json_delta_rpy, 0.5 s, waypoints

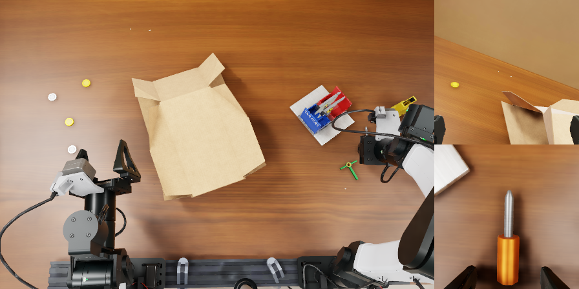R 293 -355 15, 34 -1 -94, -1 -100 1, 48. L 242 263 185, 100 6 -7, 8 -94 34, 92. Camera 29 37 896, 30 -1 -95, -1 -100 0

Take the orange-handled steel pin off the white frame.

{"right": {"position": {"x": 19.9, "y": 0.6, "z": -2.8}, "rotation": {"roll": 0.8, "pitch": -1.8, "yaw": -0.5}, "grip": 0.51}, "left": {"position": {"x": 0.0, "y": 0.0, "z": 0.3}, "rotation": {"roll": 0.0, "pitch": -0.1, "yaw": 0.0}}}
